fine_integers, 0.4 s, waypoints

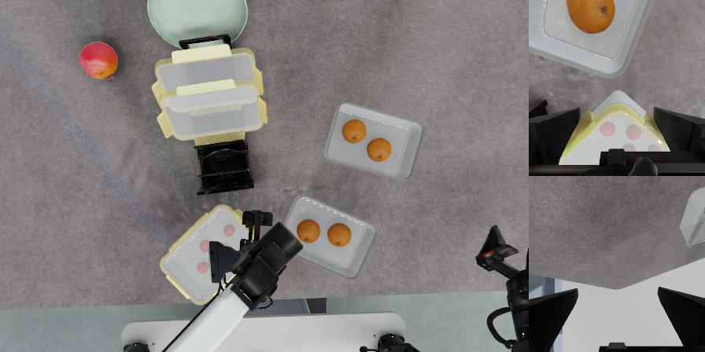R 280 -471 177, 68 -26 -68, 52 82 21, 92. L 268 10 63, 1 4 -100, -99 10 -1, 92. Camera 447 -16 856, -4 0 -100, -3 -100 0
28032,-47079,17701,7486,21994,-358,9240,26756,965,6279,-20833,23036,384,9182

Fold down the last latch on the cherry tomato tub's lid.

28021,-47067,17699,7483,21991,-350,9240,26290,2799,4162,-20629,23007,631,9217
